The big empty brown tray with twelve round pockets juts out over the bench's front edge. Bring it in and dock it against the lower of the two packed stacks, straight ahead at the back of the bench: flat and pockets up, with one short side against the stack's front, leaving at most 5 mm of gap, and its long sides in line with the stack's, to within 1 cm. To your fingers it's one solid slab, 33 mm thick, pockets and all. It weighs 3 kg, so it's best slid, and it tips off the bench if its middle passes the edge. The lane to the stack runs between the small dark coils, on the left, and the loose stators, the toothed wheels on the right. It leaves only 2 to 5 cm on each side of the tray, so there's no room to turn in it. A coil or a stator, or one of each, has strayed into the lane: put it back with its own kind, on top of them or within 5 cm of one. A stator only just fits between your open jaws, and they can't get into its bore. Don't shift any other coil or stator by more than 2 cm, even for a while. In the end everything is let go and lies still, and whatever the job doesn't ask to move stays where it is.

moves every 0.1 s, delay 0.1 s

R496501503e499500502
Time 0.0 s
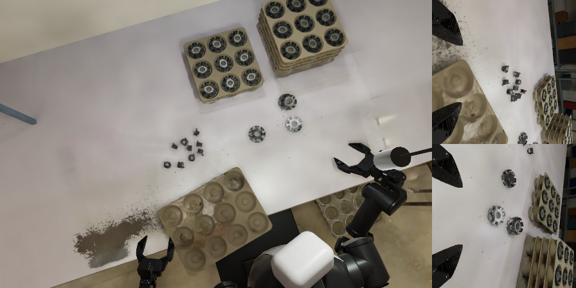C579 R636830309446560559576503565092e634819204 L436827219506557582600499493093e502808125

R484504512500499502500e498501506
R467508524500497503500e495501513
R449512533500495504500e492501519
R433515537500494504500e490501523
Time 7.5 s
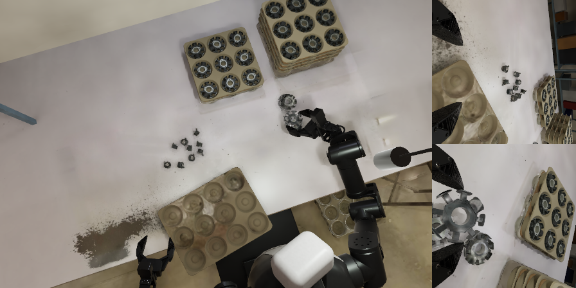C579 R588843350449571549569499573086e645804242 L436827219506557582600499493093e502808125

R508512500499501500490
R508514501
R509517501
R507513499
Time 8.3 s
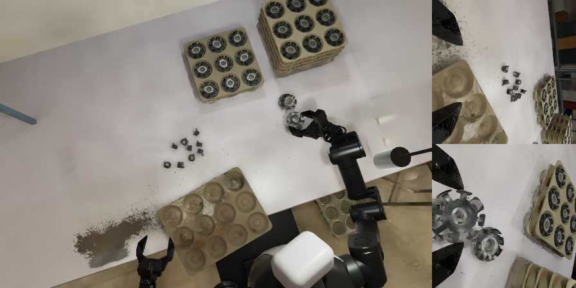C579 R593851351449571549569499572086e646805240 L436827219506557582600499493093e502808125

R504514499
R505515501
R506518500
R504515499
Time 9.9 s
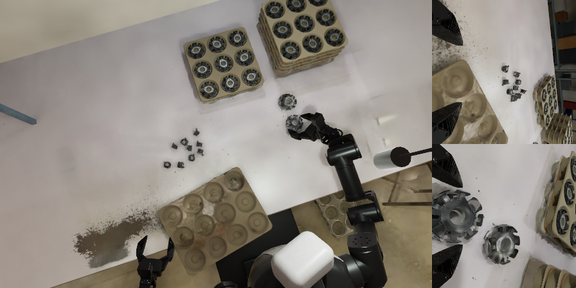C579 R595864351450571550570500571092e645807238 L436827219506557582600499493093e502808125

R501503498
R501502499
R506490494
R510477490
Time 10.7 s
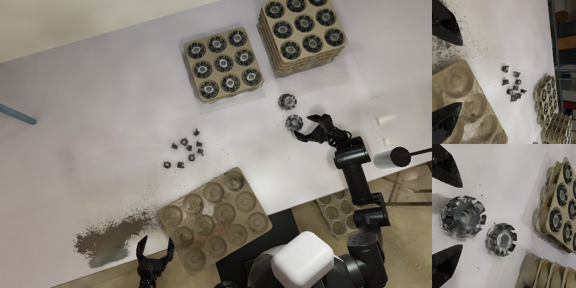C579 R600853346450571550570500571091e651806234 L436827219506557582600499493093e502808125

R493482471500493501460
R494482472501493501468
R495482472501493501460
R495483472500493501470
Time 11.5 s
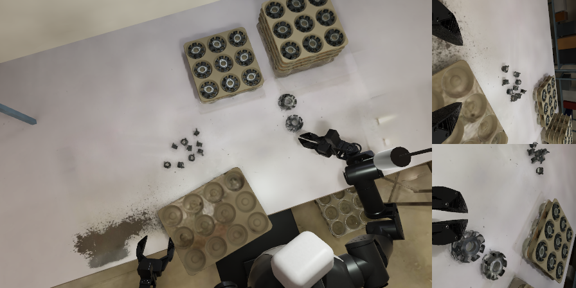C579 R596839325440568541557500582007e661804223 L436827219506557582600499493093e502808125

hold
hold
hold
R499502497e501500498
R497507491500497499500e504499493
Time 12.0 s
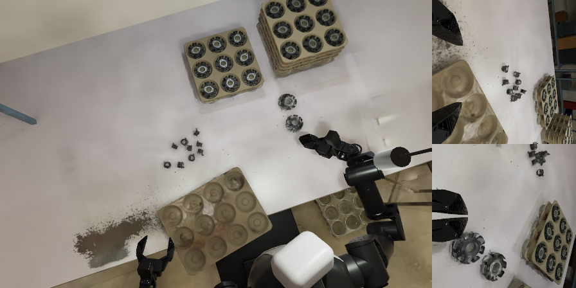C579 R596838324440569541556499583003e662803221 L436827219506557582600499493093e502808125

R495515481501493498500e507499486
R492524470502490497500e510498478
R489531459501487496500e512496473
R487535447501485496500e514493469
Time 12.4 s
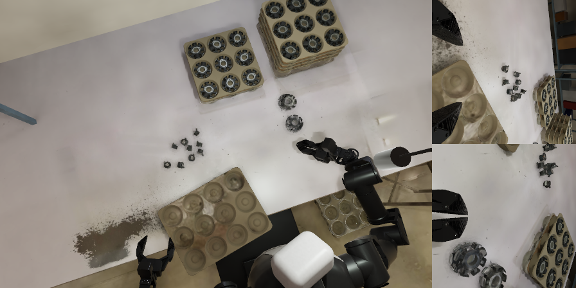C579 R593844316438569537547495588003e665802215 L436827219506557582600499493093e502808125

R484535435501482498500e516489465
R482536424499480499500e517486464
R482532414498479500500e517483465
R481526406497478502500e517479465
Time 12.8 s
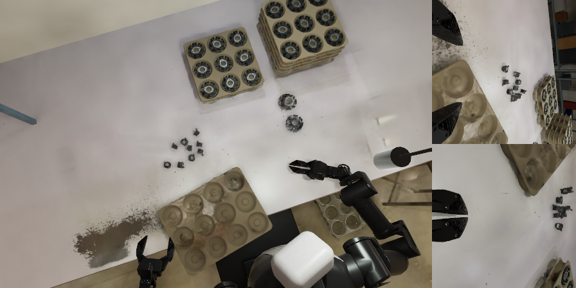C579 R585857290431570521521492597003e671798202 L436827219506557582600499493093e502808125

R482519399496478503500e516477467
R483511398496479505500e515475470
R485502400495480507500e513474473
R489496407494483507500e511475478
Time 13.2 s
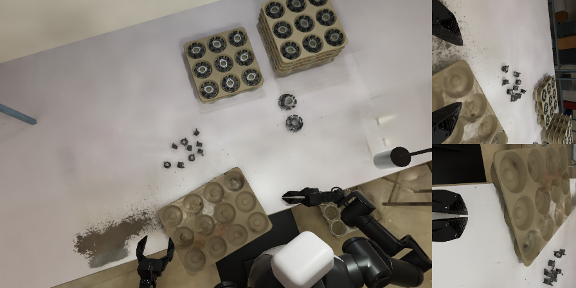C579 R577862251424565496491495599003e677789190 L436827219506557582600499493093e502808125

R492491418495485507500e510477482
R494488431495488506500e508480486
R496490449496491505500e505485491
R497492469498495503500e503491495
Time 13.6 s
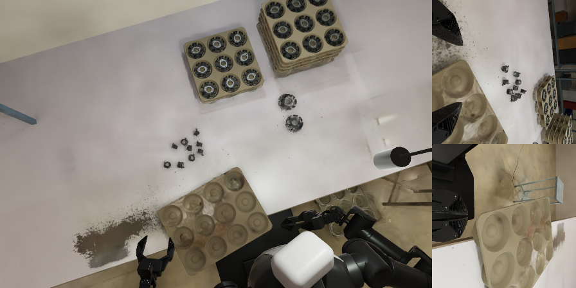C579 R573858221421557477472499596003e680781183 L436827219506557582600499493093e502808125

R500498487e501496498
R500499497
hold
hold
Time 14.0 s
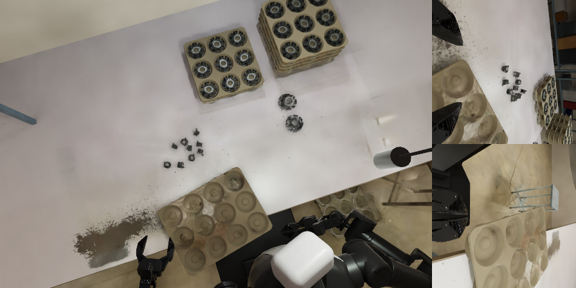C579 R573857215421555474469500595003e681779182 L436827219506557582600499493093e501808125

hold
L500503503498507500500
L500507505496514501500
L498509506495516501500
L499510506494516501500e459485494
L499510507494517501500e459483496
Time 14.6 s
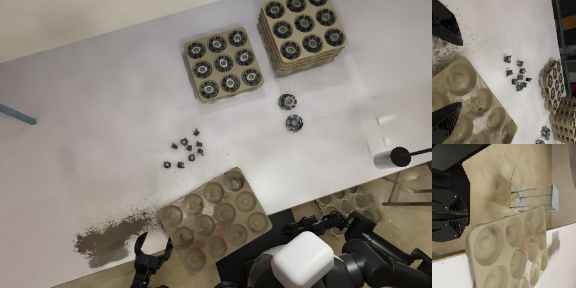C579 R573857215421555474469500595003e681779182 L436829221520561576597500475093e491805124

L499512506494517502500
L499512506495516502500
L499511506495517502500
L498511506495517502500
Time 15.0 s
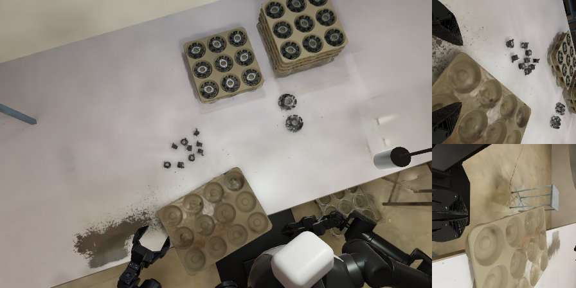C579 R573857215421555474469500595003e681779182 L437833224535567565588500452093e476799124

L497511507496516503500e465480507
L498511507496516503500e465477508
L498513504495516503500
L499513505495517503500
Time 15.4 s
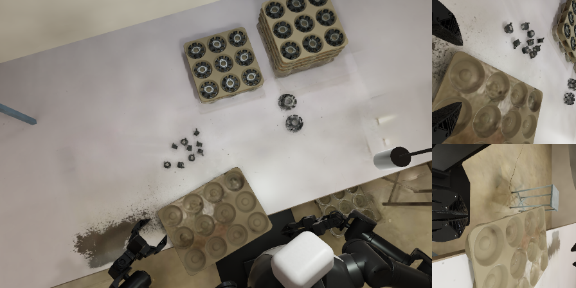C579 R573857215421555474469500595003e681779182 L436837227546572551574500433093e463792128

L499512507496517504500
L498512507496516504500e470477518
L498512506496516504500e471475518
L497513504496517505500
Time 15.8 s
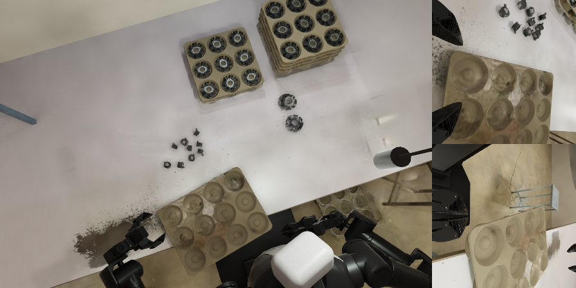C579 R573857215421555474469500595003e681779182 L436841230552577536556500417093e452786136

L498514505497517505500
L498514505497516505500
L498513505497516505500e480480527
L498513506498516505500e482482529
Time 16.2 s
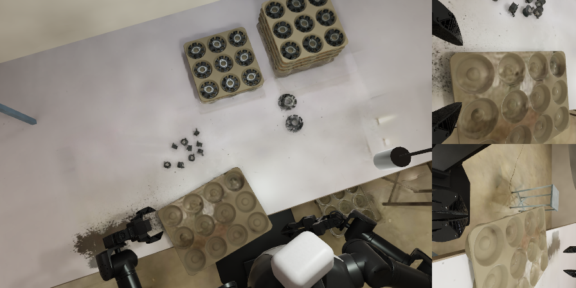C579 R573857215421555474469500595003e681779182 L435846232554582520535501406093e444780145

L496513504498516505500
L498509503498510503500
L499507505499508502500
L499509505500510503500e498503518
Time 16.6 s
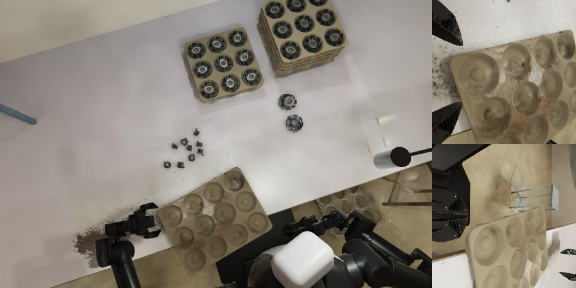C579 R573857215421555474469500595003e681779182 L434851233551585508516500401092e440777155

L500508505500509502500e498501517
L498507503499509503500
L498507504500508503500
L500507506501508502500
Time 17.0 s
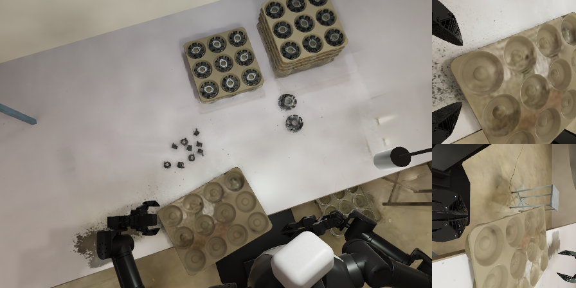C579 R573857215421555474469500595003e681779182 L434854235548588501503500400092e439779161

L500506504500507502500e498499513
L500505504500506501500e497495512
L498505501500506502500
L498505501500505502500
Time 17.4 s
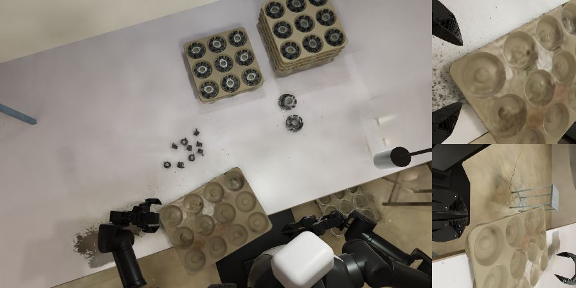C579 R573857215421555474469500595003e681779182 L434856236545589497492500400092e440780167

L500505502500504501500
L500504502500504501500
L500504502500504501500e498495508
L500502502500503501500e497493506
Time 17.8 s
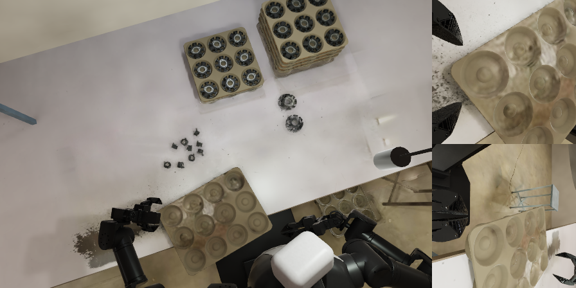C579 R573857215421555474469500595003e681779182 L434858237544590495487501401092e440780170

L498503499499503502500
L499503501500504501500
L500504502500504501500
L500504502500504501500e499497508
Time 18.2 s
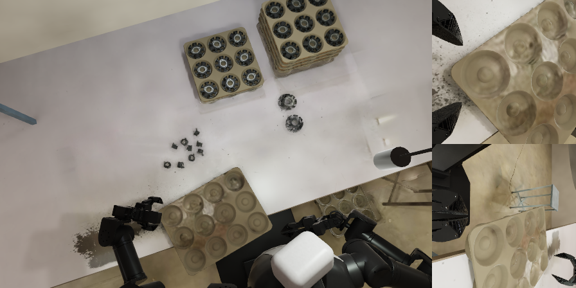C579 R573857215421555474469500595003e681779182 L433859237542591492481500402092e439779173

L500504502500504501500e498495507
L498503500500504502500
L498503501500504502500
L499503501
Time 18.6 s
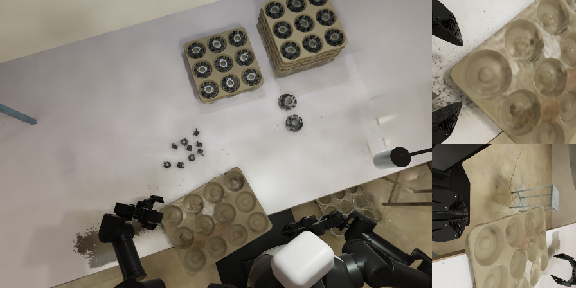C579 R573857215421555474469500595003e681779182 L433860238540591490476500403092e439779175

L500502501
hold
hold
hold
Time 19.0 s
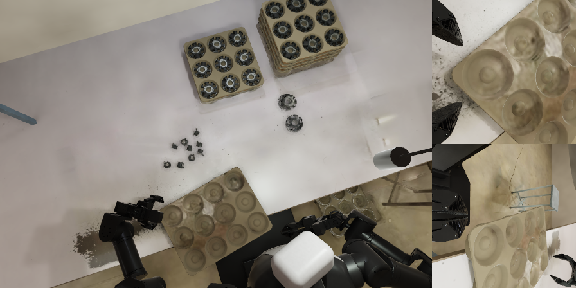C579 R573857215421555474469500595003e681779182 L433861238539591490475500403092e440779176

R496504497 L501503500
R492507495 L500506500
R489509495 L501507500
R493507498 L500505500
R493507498 L500505500
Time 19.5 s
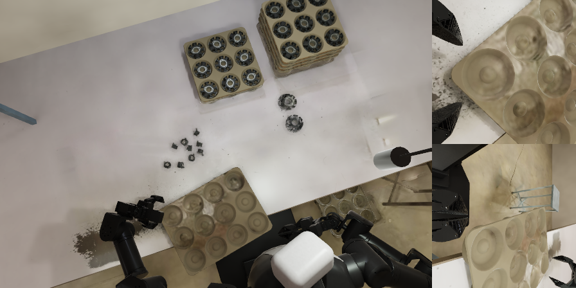C579 R570859213421555474469500595003e680781182 L433863238539591489474500403092e440780177

R491509497 L500506500
R489510496 L501507500e499497504
R493506498 L501505500e498495503
R493506497 L498505497
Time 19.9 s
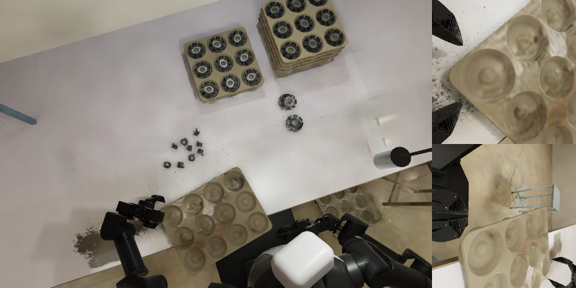C579 R567862212421555474469499595003e678784181 L434865238539591490474500403092e440780178

R491509496 L498506498
R489510495 L500507499
R492507498 L501504500
R493505499 L501505500
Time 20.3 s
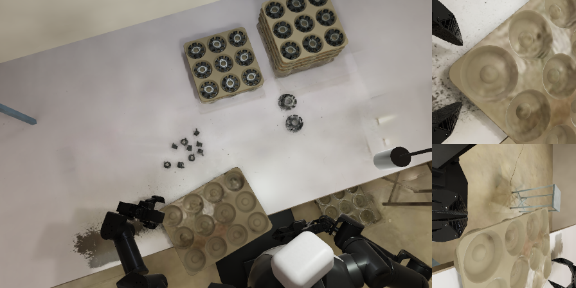C579 R564865210421555474469500595003e676787181 L433867238539591489474500403092e441780179

R492506500 L501508500
R490506501 L505509500
R490505503 L507507499
R491504505 L508505497
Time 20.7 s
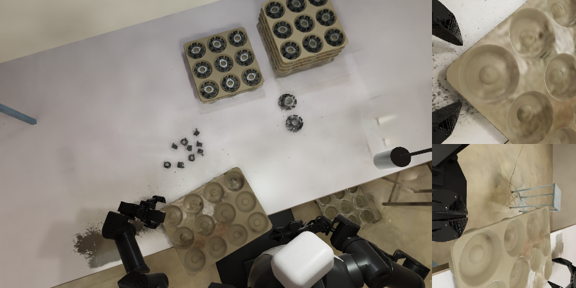C579 R560866210421555475469499595003e674790181 L434870238539591490475500403092e441781179

R492503507 L508503497
R496502513 L510501495500498500500
R501500518501500501505 L512500494500495500500
R504500521501501500505 L516500493501495499500
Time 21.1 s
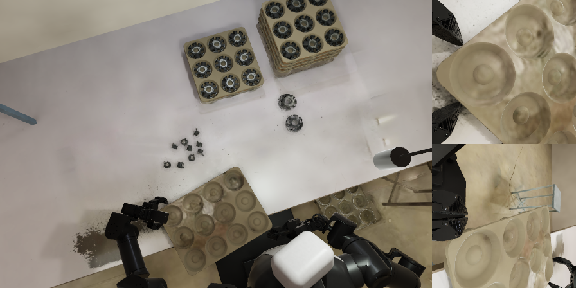C579 R559867211421555473468501595001e672793182 L437871236538592491478499402093e440780175

R505500522501501500505 L519500493501496498500
R502500515501501500505 L515500495
R504500514501501500505 L517500495500499498500
R505500516501501500506 L519500495500497498500
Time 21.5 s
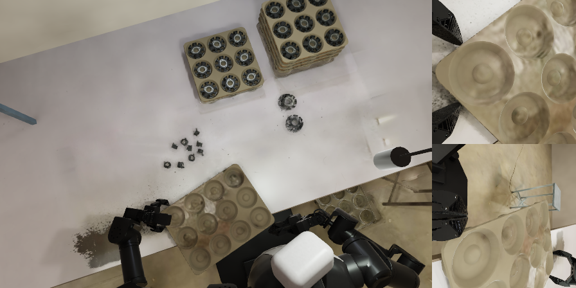C579 R561867216421555473468501595001e672794185 L439871234538592494485500401093e438776168

R507500519501501500506 L523500494500497498500
R507500519501501500506 L523501494500497498500
R504500513501500500505 L519501495
R504500513501500500505 L520500495500499497500
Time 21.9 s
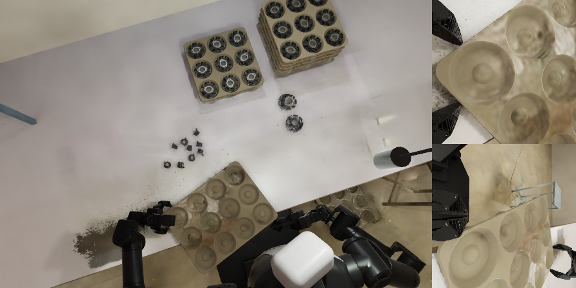C579 R563868221421555473468501595001e673794187 L443871233538592497492500400093e437772163

R506499516501501500505 L522501494500498497500
R507500519501501500505 L526500494500498497500
R507500519501501500505 L526500494500498497500
R504500513501501500505 L521500495500500497500
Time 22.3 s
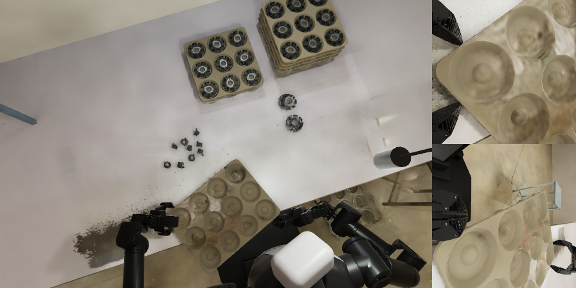C579 R566868225421555473468501595001e673794189 L447871232538592499497500400093e436769160

R504499514502501500506 L522500495499500496500
R505499515501502500506 L524500494499498496500
R506499518501502499506 L527500494500498496500
R506500518501502499505 L528500493500499496500
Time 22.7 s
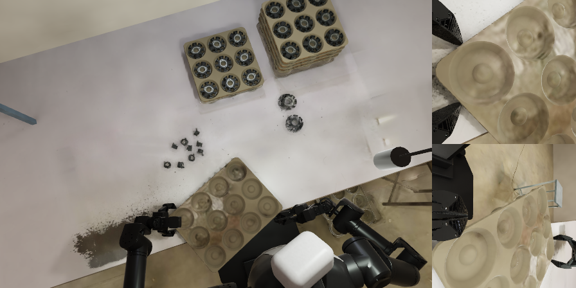C579 R569868229421556474469501595001e674794190 L451871231539592502503501400093e435766158

R503499514501501500505 L523500494500500496500
R504500514501501500505 L524500494499500495500
R500500500500500500505 L500500500500500500500
R500500500500500500505 L500500500500500500500
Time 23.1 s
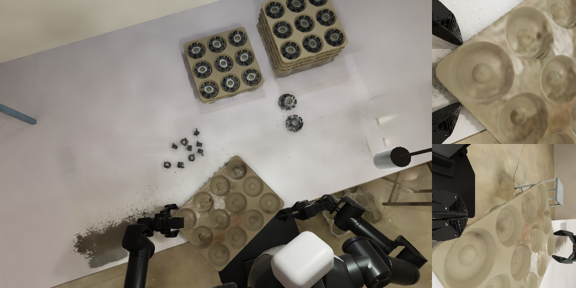C579 R570867232421556474470501595001e674794192 L453871230540592503505501400093e435765157

R499499499500500500505
R500500500500500500505 L502500500
R500500500500500500505
R500501500499500500505
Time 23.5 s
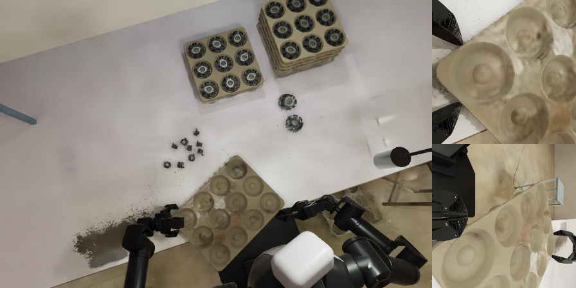C579 R570867232421556475470500595001e674794192 L453871231540592503505501400093e435765157

R500501500499500500505
R500501500500500500505
R500500500500500500505
R500500500500500500505
R501500506500500500505 L503500499
R503500512500501500505 L505501498500499500500
R503500514501501500505 L506501498
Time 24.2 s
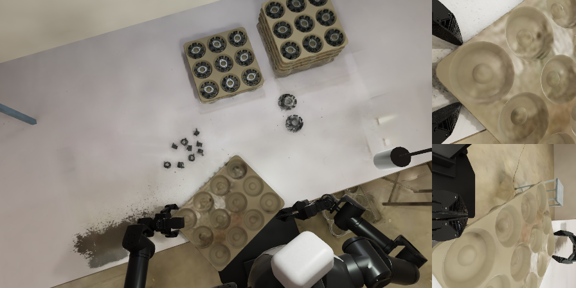C579 R570867232421556474469501595001e674794192 L453871230540592503506501400093e435764157

R504501518501501500505 L509501497499499499500
R505501520501502500505 L511501496499498498500
R505500521502502500505 L513501496
R506500520502502499505 L516501495500499498500
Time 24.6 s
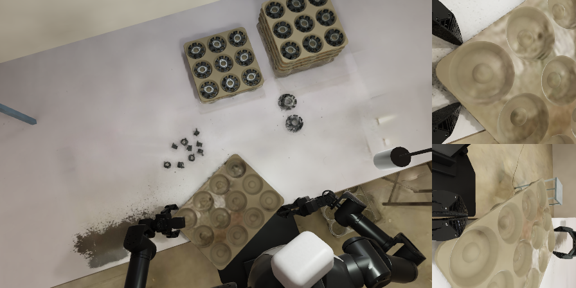C579 R572868237421556474470502595001e673795194 L454871230539592504509501400093e435763156

R507500521502502499505 L519501494500499497500
R508500520502502499506 L521501493499499497500
R508500519502502499506 L521500493499499497500
R507499519501502499506 L522500493499499496500
